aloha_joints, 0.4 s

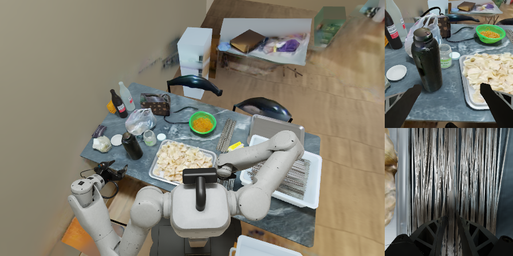R joints -161 48 125 -133 165 -16 -53, 242 -158 47, 8 -6 -100, -26 -96 4, 17. L joints 132 -65 -165 -129 -17 50 -79, 256 404 275, 75 -31 -58, -36 -93 3, 82. Camera -190 25 1287, 55 -1 -84, -3 -100 -1
[2.306, -1.133, -2.888, -2.247, -0.305, 0.867, -1.382, 1.00, -2.811, 0.845, 2.186, -2.323, 2.887, -0.273, -0.921, 0.21]

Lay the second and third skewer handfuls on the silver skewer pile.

[2.306, -1.133, -2.888, -2.247, -0.305, 0.867, -1.382, 1.00, -2.733, 0.890, 2.127, -2.335, 2.778, -0.210, -0.841, 0.19]
